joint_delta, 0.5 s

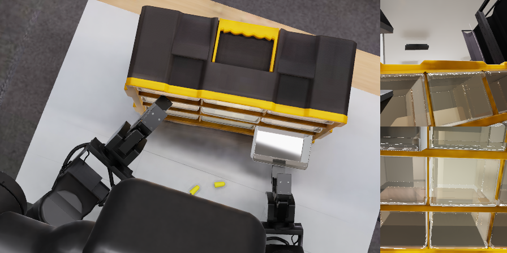R joints 16 -21 40 -71 69 18 -70, 276 -141 150, 89 29 34, -34 -5 94, 105. L joints 37 22 -19 -110 -99 11 47, 274 106 297, 81 -44 38, 45 7 -89, 66. Camera 110 -4 1248, 15 5 -99, 33 -94 0

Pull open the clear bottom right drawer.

R525504502524500500455499 L512508503470499500484499
